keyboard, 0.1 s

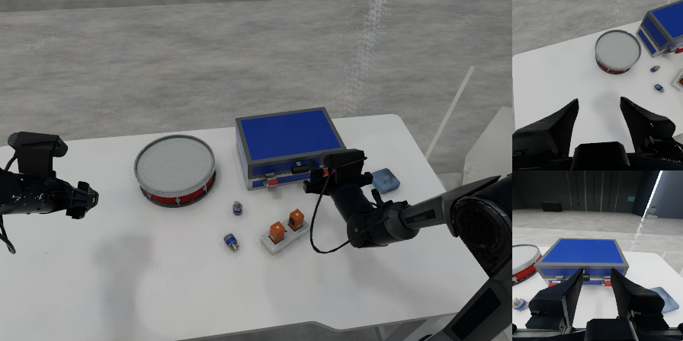R 164 582 522, -20 27 94, 98 2 21, 44. L -319 517 378, 7 81 58, 99 0 -12, 69. Camera 723, 1 76 65, 100 -2 0

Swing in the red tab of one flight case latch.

R> d11 f10 s1 k1 l1 x8
